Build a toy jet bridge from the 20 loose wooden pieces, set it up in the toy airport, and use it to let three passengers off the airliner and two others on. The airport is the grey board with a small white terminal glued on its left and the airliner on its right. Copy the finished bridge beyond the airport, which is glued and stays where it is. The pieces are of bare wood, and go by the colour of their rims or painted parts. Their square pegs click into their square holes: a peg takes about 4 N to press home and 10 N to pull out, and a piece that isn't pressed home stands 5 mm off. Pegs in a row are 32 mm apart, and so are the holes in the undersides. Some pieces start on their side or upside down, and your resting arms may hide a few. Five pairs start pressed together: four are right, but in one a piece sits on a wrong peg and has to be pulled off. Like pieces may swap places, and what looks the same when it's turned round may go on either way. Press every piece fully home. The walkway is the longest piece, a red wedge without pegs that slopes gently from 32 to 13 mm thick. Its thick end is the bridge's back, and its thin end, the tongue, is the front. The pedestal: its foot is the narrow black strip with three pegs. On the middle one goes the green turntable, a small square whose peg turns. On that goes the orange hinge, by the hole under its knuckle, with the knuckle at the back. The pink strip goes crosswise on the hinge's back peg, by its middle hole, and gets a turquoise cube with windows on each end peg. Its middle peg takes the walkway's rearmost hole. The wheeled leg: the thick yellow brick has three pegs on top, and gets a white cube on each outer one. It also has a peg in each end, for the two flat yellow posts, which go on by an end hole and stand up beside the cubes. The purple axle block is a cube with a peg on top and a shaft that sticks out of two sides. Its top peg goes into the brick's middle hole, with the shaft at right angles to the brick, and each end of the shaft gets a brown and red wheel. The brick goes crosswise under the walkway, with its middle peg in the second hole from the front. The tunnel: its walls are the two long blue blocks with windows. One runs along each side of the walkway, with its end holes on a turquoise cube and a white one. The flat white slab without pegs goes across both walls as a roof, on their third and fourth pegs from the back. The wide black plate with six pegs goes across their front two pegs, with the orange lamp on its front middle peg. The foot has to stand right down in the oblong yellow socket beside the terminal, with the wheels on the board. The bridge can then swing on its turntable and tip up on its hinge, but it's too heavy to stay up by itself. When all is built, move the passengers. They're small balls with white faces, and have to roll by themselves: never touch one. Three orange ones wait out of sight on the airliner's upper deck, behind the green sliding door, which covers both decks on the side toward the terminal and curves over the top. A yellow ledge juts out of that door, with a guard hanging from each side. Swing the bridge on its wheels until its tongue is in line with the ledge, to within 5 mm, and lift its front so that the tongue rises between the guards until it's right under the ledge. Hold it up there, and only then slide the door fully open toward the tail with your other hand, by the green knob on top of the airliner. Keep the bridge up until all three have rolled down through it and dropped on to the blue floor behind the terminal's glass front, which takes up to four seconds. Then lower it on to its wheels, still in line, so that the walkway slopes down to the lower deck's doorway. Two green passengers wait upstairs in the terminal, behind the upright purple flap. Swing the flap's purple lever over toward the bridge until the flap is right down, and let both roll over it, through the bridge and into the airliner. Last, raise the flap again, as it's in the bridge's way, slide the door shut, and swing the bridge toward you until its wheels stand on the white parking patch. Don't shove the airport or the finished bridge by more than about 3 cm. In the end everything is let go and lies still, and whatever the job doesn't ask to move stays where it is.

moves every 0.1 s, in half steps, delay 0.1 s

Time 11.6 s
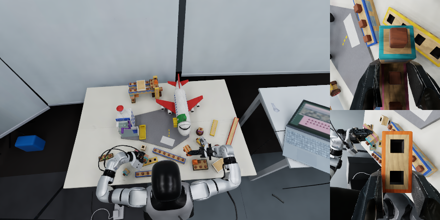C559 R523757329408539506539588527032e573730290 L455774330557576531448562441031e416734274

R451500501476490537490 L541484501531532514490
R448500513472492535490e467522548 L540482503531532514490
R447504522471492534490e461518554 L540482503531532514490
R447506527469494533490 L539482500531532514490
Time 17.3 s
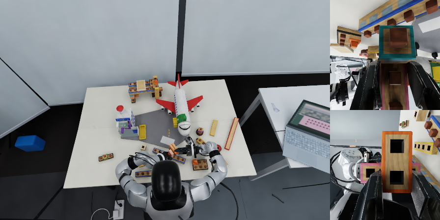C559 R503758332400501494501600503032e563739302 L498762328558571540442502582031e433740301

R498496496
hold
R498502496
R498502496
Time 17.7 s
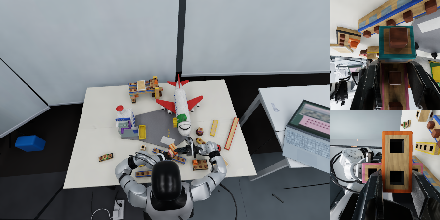C559 R503757332400500494500600503032e562741302 L498762328558571540442501582031e433740301

hold
hold
hold
hold
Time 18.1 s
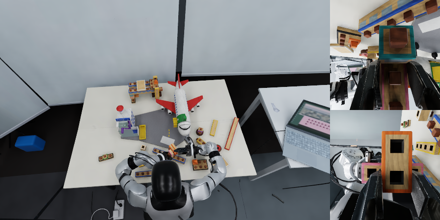C559 R502757331400500494500600503032e562741302 L498762328558571540442502582031e433740301

R496500495 L502498504
R491500492497498501490 L504496505501498498490
R491498492 L504494505
R489500491 L505494508
R488498486497496501490 L508492507500498496490
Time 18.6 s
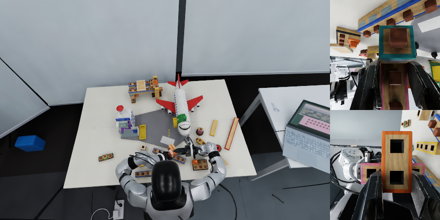C559 R502757331400500494500600503032e562741301 L498762328558571540442501582031e433740301

R486498485499494502490 L507492509501498494490
R489498484496494502490 L508490507501498494490
R489496487498494503490 L508490507501498494490
R489496487498494503490 L508490507501498494490
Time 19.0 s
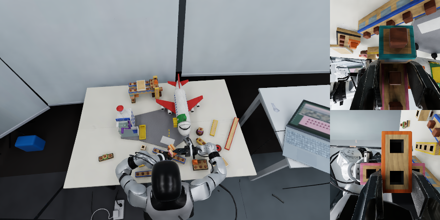C559 R501757331400501495501600503032e562742301 L497763328557572540442501582031e433740301

R490496485498492503490 L508490507501498494490
R490496485498492503490 L508490507501498494490
R492496486496492502490 L508490507501498494490
R492496486496494502490 L508490507501496494490
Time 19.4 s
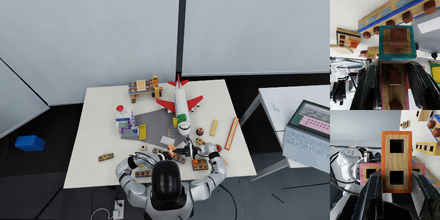C559 R501757331400501495501600504032e562742301 L497763328558572540443501582031e433740301

R489496487496494502490 L508490507501496494490
R489494487495494504490 L508490507501496494490
R490496485495492504490 L509490505501498494490
R489496484492492505490 L510490506501498494490
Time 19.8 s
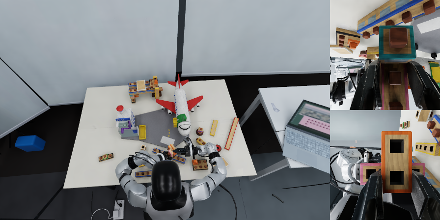C559 R501757331400501495501600503032e562742301 L497763328557572540442501582031e433740301

R489494484491492507490 L509490505501498494490
R489494484492492505490 L509490505501498494490
R489494484492492505490 L509490505501498494490
R489494484495492504490 L509490505501498494490
